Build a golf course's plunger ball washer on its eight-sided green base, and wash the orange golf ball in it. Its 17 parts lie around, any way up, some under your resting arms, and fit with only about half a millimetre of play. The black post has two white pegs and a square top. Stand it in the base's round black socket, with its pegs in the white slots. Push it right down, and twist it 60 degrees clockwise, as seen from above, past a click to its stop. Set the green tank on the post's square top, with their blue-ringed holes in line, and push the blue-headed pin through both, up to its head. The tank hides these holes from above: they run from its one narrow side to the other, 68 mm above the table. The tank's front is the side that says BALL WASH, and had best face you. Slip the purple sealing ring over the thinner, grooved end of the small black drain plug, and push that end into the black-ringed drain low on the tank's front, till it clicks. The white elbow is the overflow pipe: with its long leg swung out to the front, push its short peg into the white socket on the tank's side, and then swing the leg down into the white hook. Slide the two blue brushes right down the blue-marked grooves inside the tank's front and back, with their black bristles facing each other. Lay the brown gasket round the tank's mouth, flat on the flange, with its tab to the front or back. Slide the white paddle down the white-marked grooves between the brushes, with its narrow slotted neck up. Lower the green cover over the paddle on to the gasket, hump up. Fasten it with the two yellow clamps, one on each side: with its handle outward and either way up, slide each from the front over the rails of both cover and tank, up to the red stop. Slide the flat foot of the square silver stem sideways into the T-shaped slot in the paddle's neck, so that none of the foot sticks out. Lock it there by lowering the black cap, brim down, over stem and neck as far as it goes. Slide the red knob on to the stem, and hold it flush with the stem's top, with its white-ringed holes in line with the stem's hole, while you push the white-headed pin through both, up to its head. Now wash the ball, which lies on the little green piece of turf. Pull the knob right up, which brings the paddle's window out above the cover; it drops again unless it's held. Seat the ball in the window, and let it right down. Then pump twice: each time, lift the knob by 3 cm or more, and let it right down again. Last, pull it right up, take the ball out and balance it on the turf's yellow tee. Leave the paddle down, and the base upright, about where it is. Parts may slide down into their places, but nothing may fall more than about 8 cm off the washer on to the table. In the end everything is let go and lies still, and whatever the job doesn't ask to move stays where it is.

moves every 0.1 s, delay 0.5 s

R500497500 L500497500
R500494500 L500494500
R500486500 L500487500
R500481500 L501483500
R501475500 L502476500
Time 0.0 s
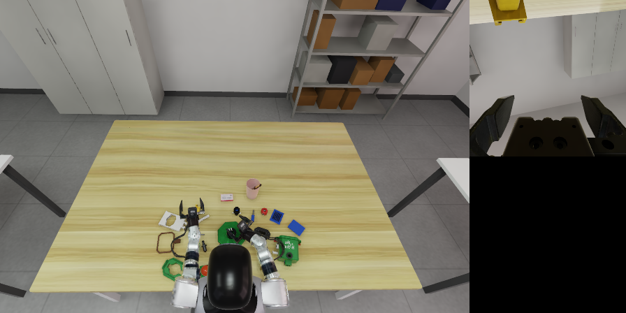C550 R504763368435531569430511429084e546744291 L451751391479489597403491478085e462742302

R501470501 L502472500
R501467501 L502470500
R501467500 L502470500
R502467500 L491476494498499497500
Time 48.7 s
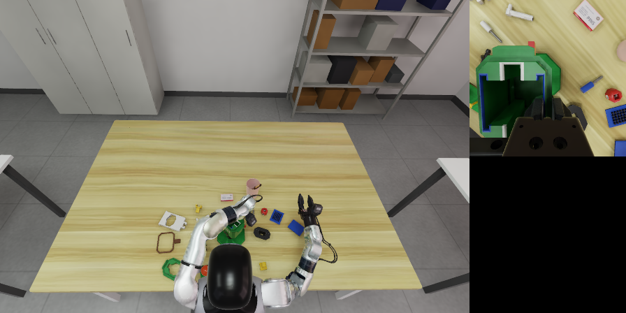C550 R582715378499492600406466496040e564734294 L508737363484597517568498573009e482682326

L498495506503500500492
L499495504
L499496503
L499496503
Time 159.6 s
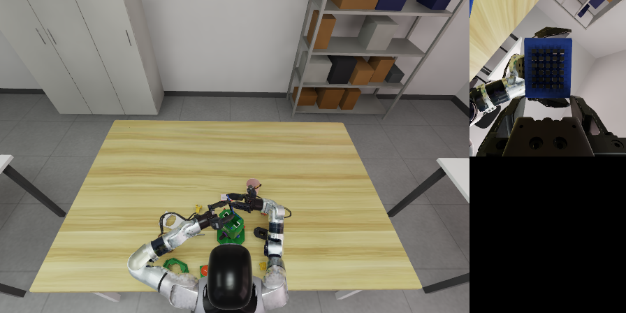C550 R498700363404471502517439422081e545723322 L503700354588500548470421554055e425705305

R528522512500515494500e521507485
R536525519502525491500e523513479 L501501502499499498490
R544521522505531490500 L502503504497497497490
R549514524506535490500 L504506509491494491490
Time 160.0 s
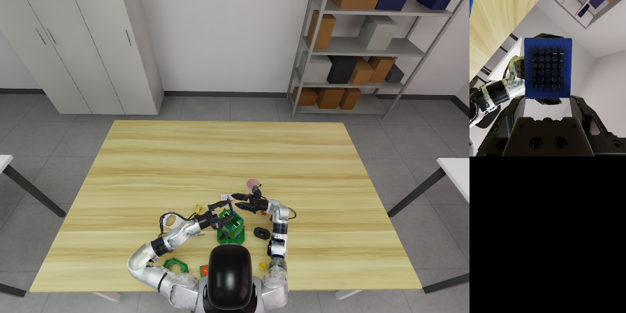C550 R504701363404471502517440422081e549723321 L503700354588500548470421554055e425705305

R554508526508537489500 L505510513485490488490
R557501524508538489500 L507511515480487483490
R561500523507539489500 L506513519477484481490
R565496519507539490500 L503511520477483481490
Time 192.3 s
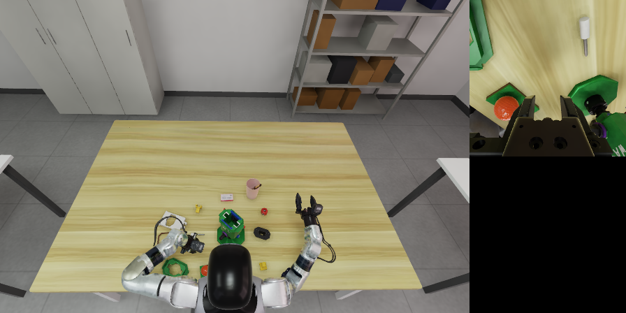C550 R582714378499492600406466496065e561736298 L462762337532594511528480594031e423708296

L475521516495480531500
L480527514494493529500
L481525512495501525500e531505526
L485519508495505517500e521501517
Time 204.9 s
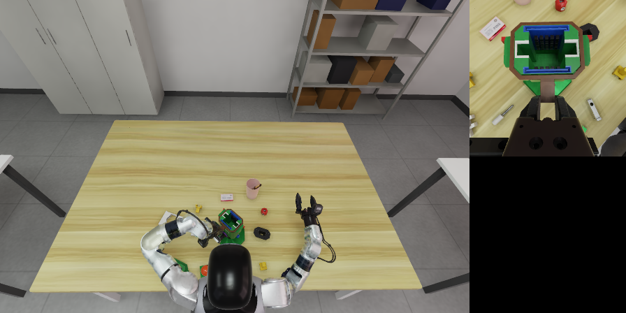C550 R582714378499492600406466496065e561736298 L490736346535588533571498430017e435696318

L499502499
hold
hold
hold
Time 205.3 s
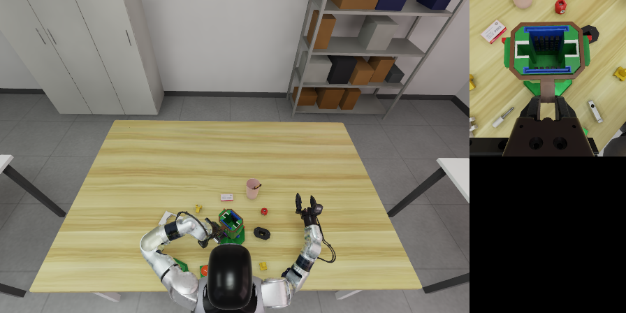C550 R582714378499492600406466496065e561736298 L491736346535587534571499430017e434697318

L500501499499500500514
L500501500499500500508
L500501499499500500505
hold
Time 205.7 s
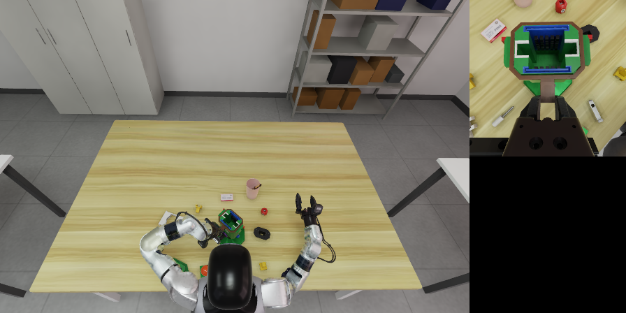C550 R582714378499492600406466496065e561736298 L490737346535587534571499430017e434697318

hold
hold
hold
hold
hold
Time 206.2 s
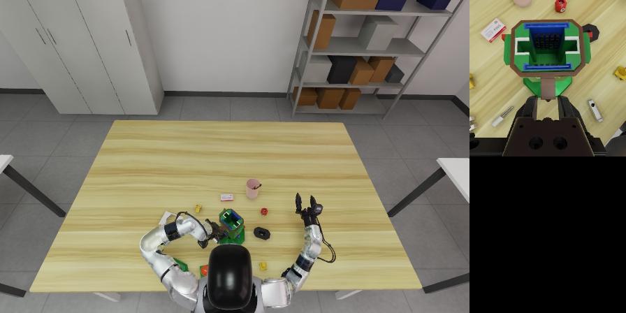C550 R582714378499492600406466496065e561736298 L490737346535587534571499430025e434697318

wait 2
L499497499
L498494498
L495487496
L493482494
L493486486493498497500
L494492478484496493500
L497497471474493487520
L499498467468491482520
L504496466464490479512
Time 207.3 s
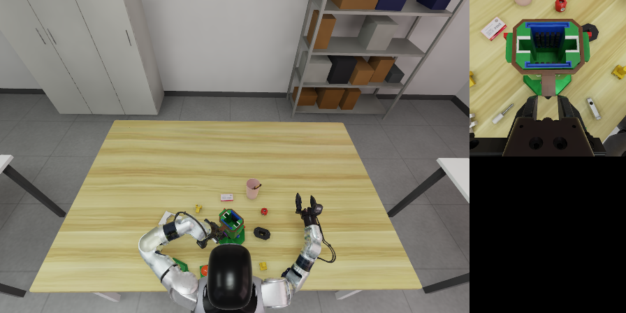C550 R582714378499492600406466496065e561736298 L489735345535588533572498430024e433695316

L506490468465491477500
L510483473466491475500
L509478477467490473500
L510472483468489472500
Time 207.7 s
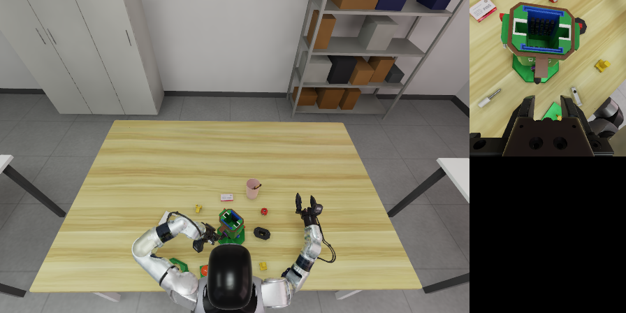C550 R582714378499492600406466496065e561736298 L487732338542589518574478437037e430693312

L509468488469488471500
L509464495471487470500
L506462501471487470500
L503461509472486469500
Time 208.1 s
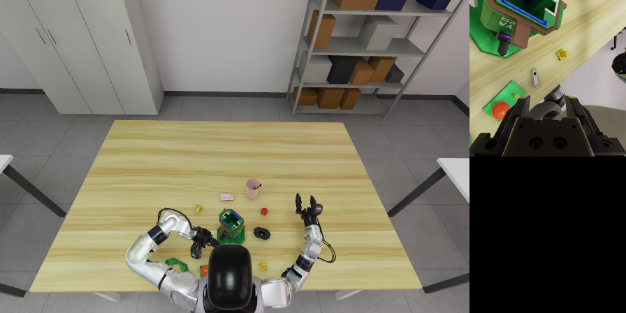C550 R582714378499492600406466496065e561736298 L489730327564576489569437464044e427694307

L500461514472485469500
L496463521473483469500
L493464526474483469500
L488468532474482470500
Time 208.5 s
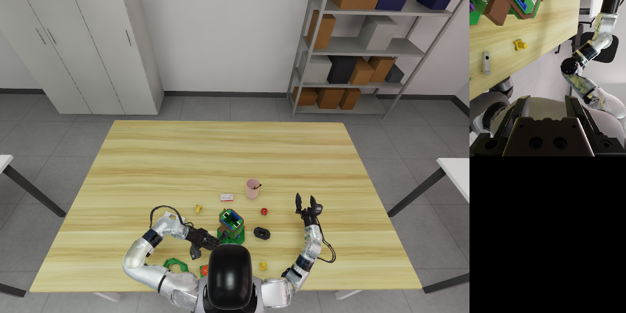C550 R582714378499492600406466496065e561736298 L492720324587544479545411502044e425696303

L484471536474481470500
L479477541475480470500
L476481544475479470500
L471488547475478470500
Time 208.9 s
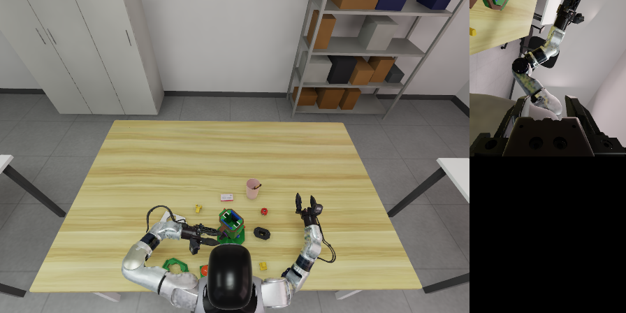C550 R582714378499492600406466496065e561736298 L492708328599504488508408538044e424698302

L468492549475477471500
L464500549476477472500
L461504550476476473500e502516499
L457512549477475474500e502518499
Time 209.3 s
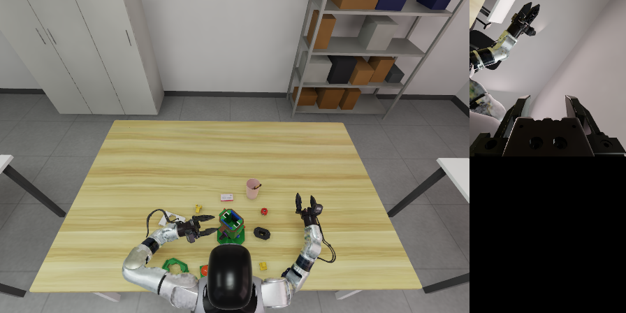C550 R582714378499492600406466496065e561736298 L487700341594470515467427560044e423701301

L454513548478473474500
L453517545479473475500
L451524543478472476500
L450531538477471477500
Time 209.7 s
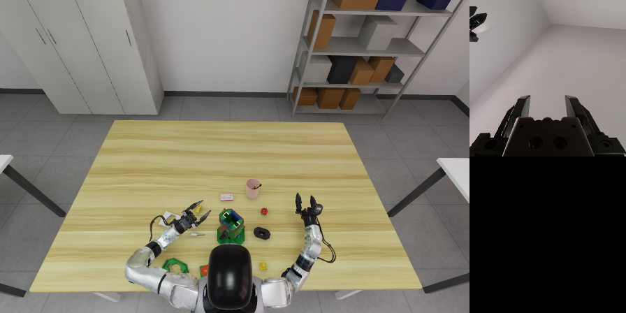C550 R582714378499492600406466496066e561736298 L476699357571451550431464563044e424706301

L450535534477471478500
L451540527477471478500
L452542523477471479500
L457545516476472480500
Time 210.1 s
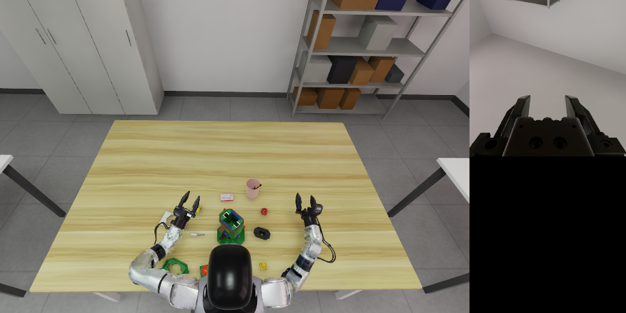C550 R582714378499492600406466496066e561736298 L461705373535453581409504542044e425711302

L461547512476472481500
L468551504474473481500
L474552499473474481500
L483553492471476482500e514514508
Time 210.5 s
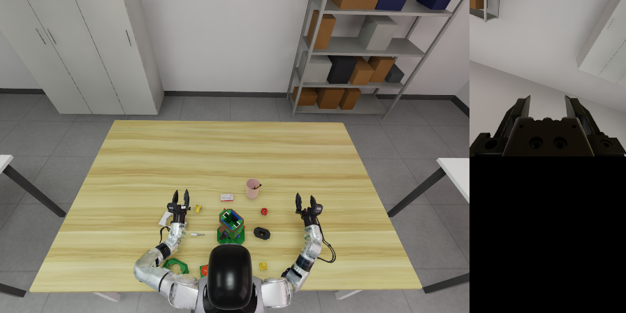C550 R582714378499492600406466496066e561736298 L445719384492476597407537502044e428715305

L491553488470477483500e518516509
L502549483468480484500
L506545478467481485500
L521543472465485485500
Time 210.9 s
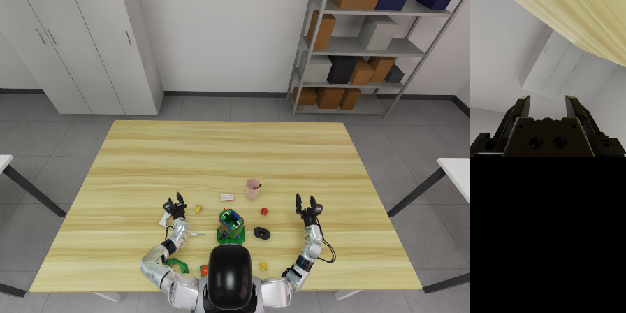C550 R582714378499492600406466496066e561736298 L432737388458512590425551458044e432719308

L529541469463488486500e526509514
L526527474471493490500e522509509
L519514481479496494500
L512503488486498497500
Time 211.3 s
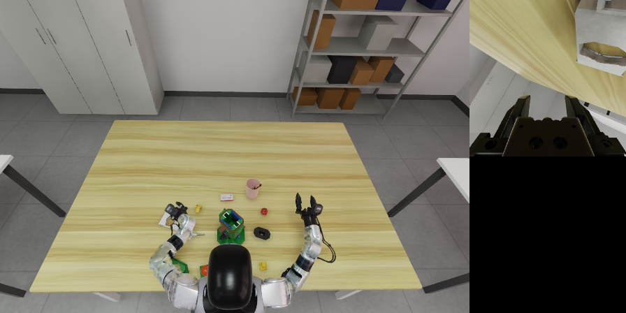C550 R582714378499492600406466496066e561736298 L431757382444553564451541423044e438723312

L516504489486499497500
L511502493492500497500
L505499498497500499500
L500496502
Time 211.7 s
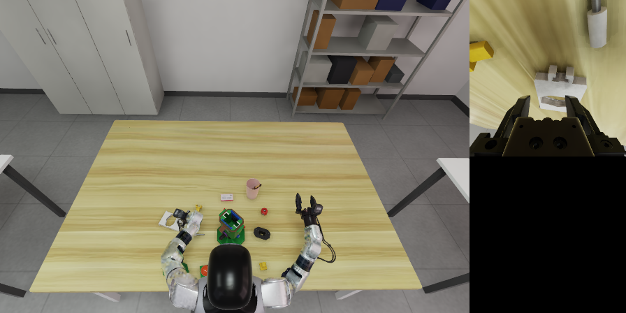C550 R582714378499492600406466496066e561736298 L441771372449581529467512406044e446726316

L501496503
L501496503
L501497503
L501497503
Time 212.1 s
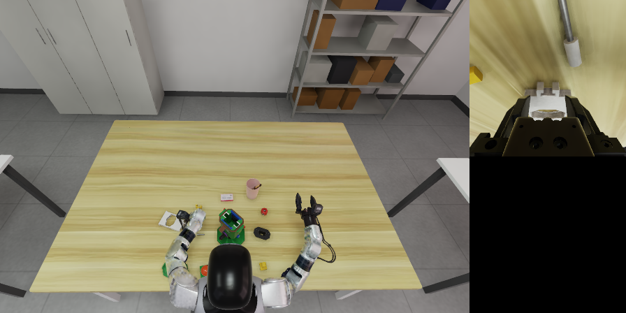C550 R582714378499492600406466496066e561736298 L445773368452586515469499405044e449726318

L501497503
L501498502
hold
hold
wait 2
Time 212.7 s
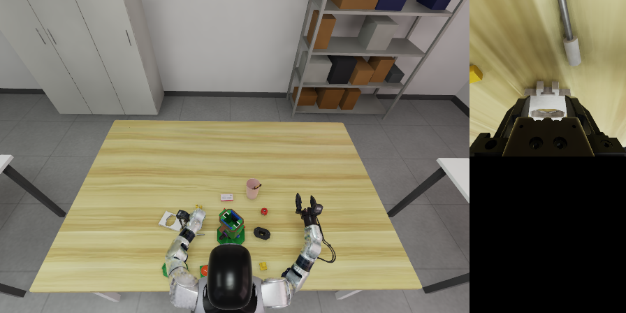C550 R582714378499492600406466496066e561736298 L445773368452586515469499405044e449726318

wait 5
L497505501
L495510501
L494512501499501500500
L495511500
L495510500e507507498
L497508500e507508497
L496507500
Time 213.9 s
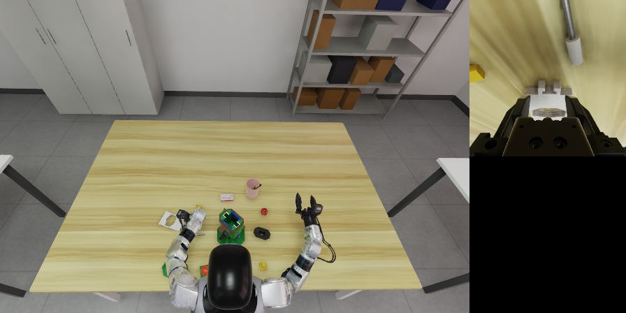C550 R582714378499492600406466496066e561736298 L445773368452586516469500405044e450726318

L492505499
L494507498
L496508499
L497507498498500500460
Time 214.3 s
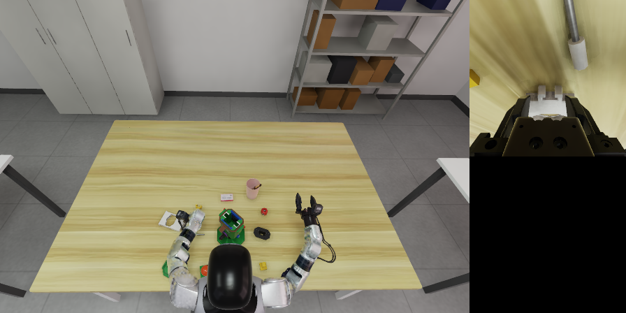C550 R582714378499492600406466496066e561736298 L444777369452586516468500405044e451727318

L499504498499500500460e505504499
L500501500500500499469e504504498
L499501500500500499469
L499501499499500500469
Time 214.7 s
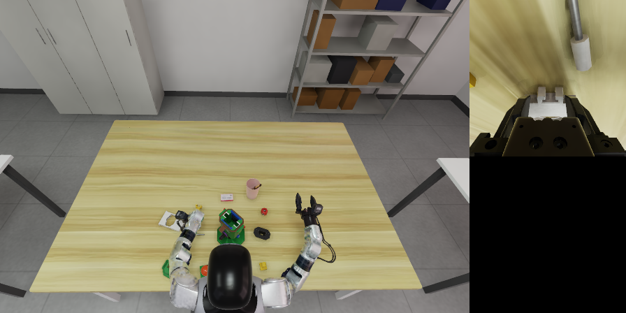C550 R582714378499492600406466496066e561736298 L442778369452586516468500405044e452728318

L499502498
L499502498
hold
hold
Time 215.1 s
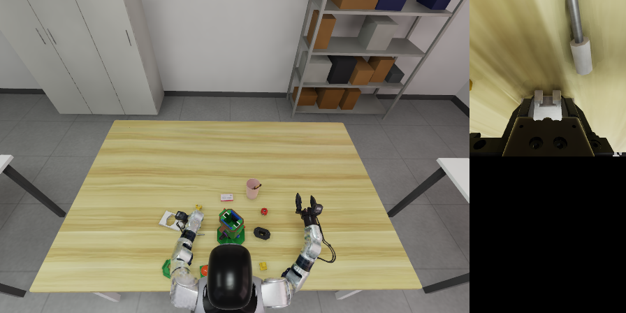C550 R582714378499492600406466496066e561736298 L442779369452586516468499405032e453729318

L500498499
L500494499
L500487500
L499480500
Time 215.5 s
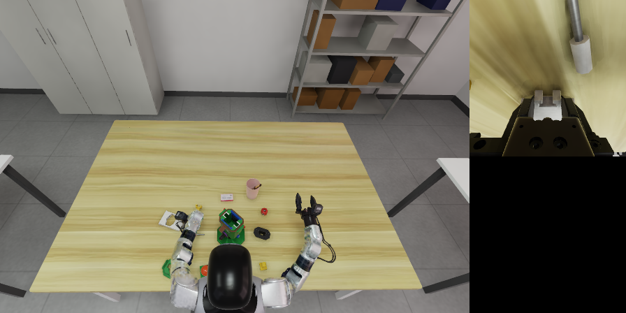C550 R582714378499492600406466496066e561736298 L442779369452586515468499405032e453729318

L496477506504502503490
L494478510507505507490e497503496
L488479523514512515490e498504495
L483479534520517522490
L484471544525522526490
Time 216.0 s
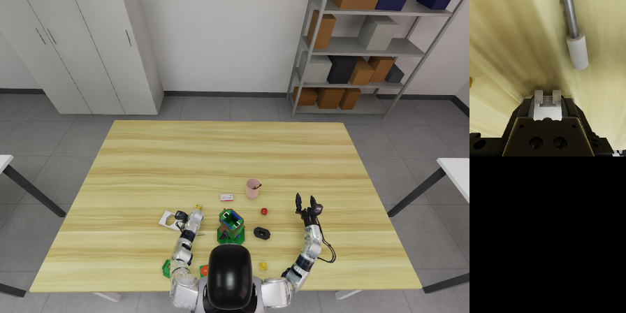C550 R582714378499492600406466496066e561736298 L442777369451586515468498405032e453729317

L489465546526524526490
L496456545526526526490
L503451544526527525490
L512443541526528524490
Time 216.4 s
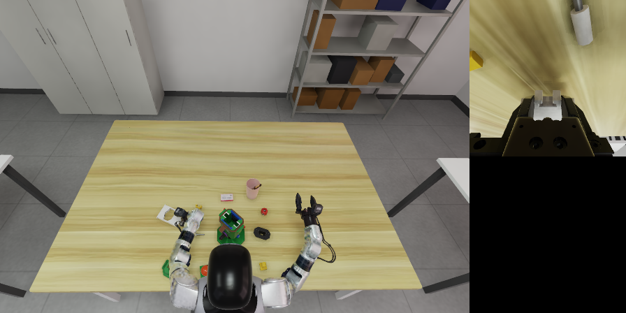C550 R582714378499492600406466496066e561736298 L439771373445579527460503409032e451730316

L519437540526528523490
L525432534525529523490
L531431530525529523490
L534431521524528523490
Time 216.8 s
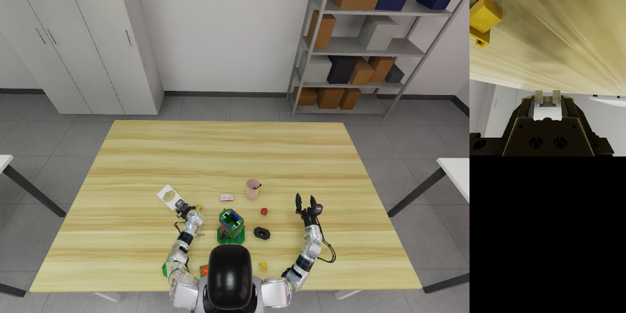C550 R582714378499492600406466496066e561736298 L436760388439548563433512427032e449729316

L539431516523529523490
L540432507522528525490
L544432502522528525490
L547436494522527526490
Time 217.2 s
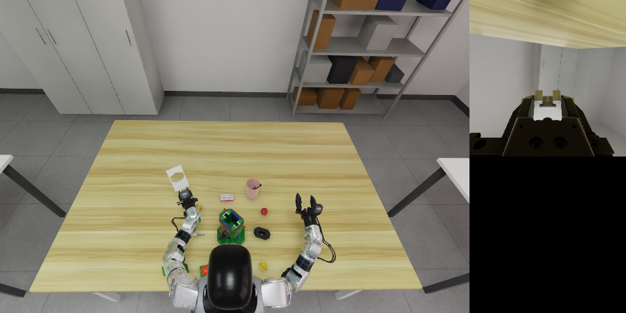C550 R582714378499492600406466496066e561736298 L442741401459512590410506458032e446726317

L548439489521527527490
L547445481520526528490
L548449476520525529490e494482503
L546456470520523530490e494483502
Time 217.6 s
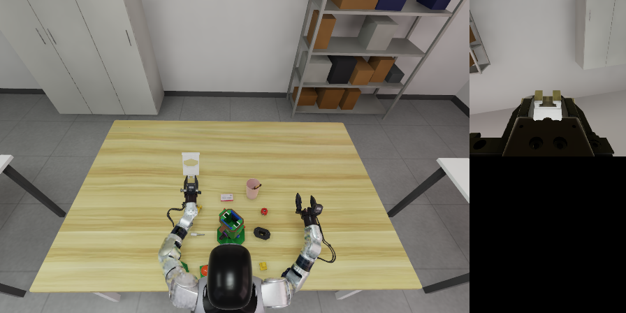C550 R582714378499492600406466496066e561736298 L455720407493481598402485490032e443720318

L544459467520522531490
L539464464521521531490
L538472462520520532490
L534484461520518533490
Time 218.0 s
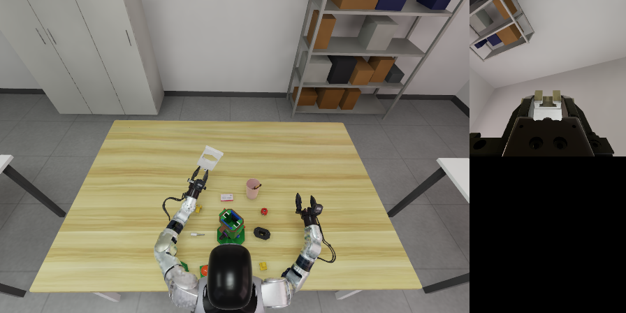C550 R582714378499492600406466496066e561736298 L472701403535465587413453516032e441714320

L529488461520516534490
L524495462520513534490
L521499464520512534490
L516505467521510534490
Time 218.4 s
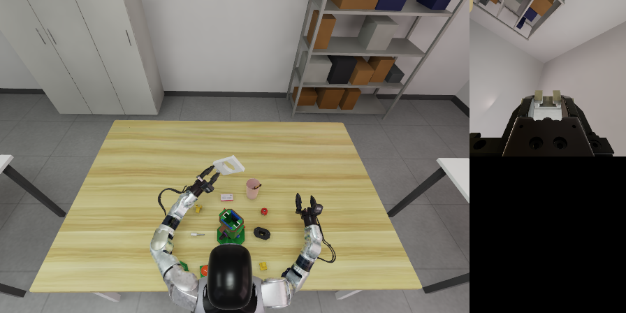C550 R582714378499492600406466496066e561736298 L488690393570470565445420522032e439707321

L513507469522510534490
L507511473523508534490
L505512476523507534490
L500513481525505533490
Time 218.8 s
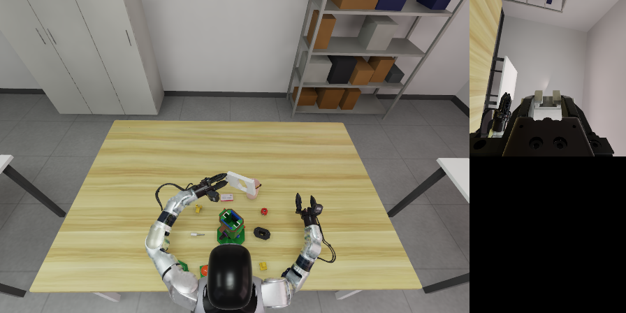C550 R582714378499492600406466496066e561736298 L498688380589493545488401508032e437699320

L499513483526505532490
L497513487527504531490
L496512490529503530490
L495509493531504529490
